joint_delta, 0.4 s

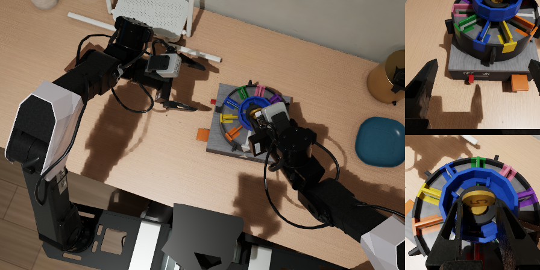R joints 44 96 -49 -22 -8 -1, 342 -55 146, 69 51 -51, 59 -81 0, 31. L joints -13 112 -82 20 -59 56, 373 96 160, 5 -91 -41, -100 -4 -2, 94. Camera 99 21 929, 22 5 -98, 21 -98 0

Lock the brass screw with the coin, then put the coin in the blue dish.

R590534453548274643489 L500500500500500500501
